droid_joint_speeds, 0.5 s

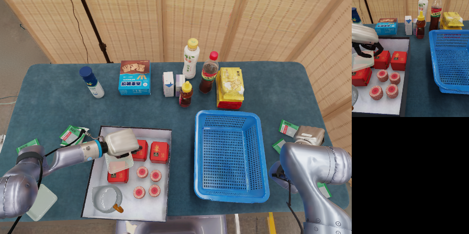R joints 74 -81 -41 -86 29 56 -28, 363 -555 70, -11 -13 -99, 83 -55 -2, 53, tips -20 85 121, -36 131 136, -34 80 85, -48 80 71, -62 79 58. L joints -85 -89 48 -59 83 73 -26, 413 111 72, -13 -4 -99, 29 -96 0, 7, tips -9 95 107, 8 109 137, 19 78 94, 34 77 79, 51 79 68. Camera 199 -22 831, 41 -7 -91, -12 -99 2

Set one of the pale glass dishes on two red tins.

[0.00, 0.00, 0.00, 0.00, 0.00, 0.00, 0.00, 0.44, 0.000, 0.000, 0.000, 0.000, 0.000, 0.000, 0.000, 0.000, 0.000, 0.000, 0.000, 0.000, 0.000, 0.000, 0.000, 0.01, 0.00, -0.01, 0.02, 0.02, 0.00, -0.03, 0.76, 0.001, -0.002, 0.008, 0.000, 0.009, 0.004, 0.000, 0.000, 0.000, 0.000, 0.000, 0.000, 0.000, 0.000, 0.000]
